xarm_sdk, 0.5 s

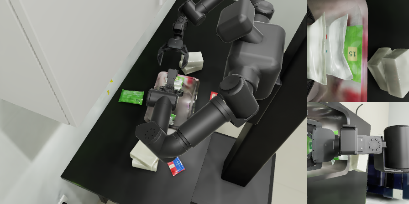R 327 -53 242, -13 87 -47, 99 14 0, 107. L 301 -63 86, 11 -74 -67, -99 -14 0, 81. Camera 59 803 1167, 23 -55 -80, -92 -39 1
right.set_servo_cartesian([327.2, -52.8, 242.4, -179.5, -61.7, 97.6])
right.set_gripper_position(846)
left.set_servo_cartesian([300.8, -62.5, 85.7, 179.9, -48.0, -81.7])
left.set_gripper_position(641)

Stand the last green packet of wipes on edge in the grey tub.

right.set_servo_cartesian([334.8, -50.4, 249.7, -188.2, -58.2, 109.3])
right.set_gripper_position(850)
left.set_servo_cartesian([297.5, -45.4, 107.0, 179.4, -47.7, -81.5])
left.set_gripper_position(645)
